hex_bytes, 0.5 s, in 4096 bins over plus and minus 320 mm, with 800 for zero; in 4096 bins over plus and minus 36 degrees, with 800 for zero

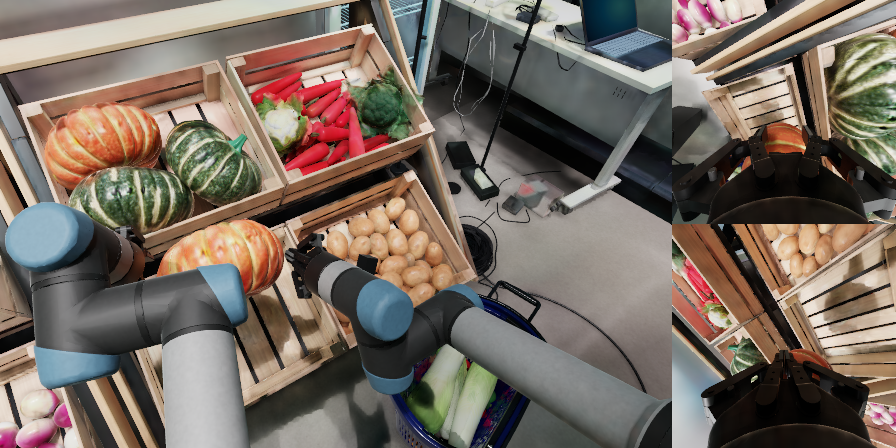R -83 626 507, -55 44 71, -21 75 -63, 1. L -329 580 425, -7 88 46, -19 -47 86, 55. Camera 1459, 0 73 69, 100 0 0

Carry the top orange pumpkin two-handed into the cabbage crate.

83D89281C7BF81F7D9FFD80F77D88283E7CB7D05A5
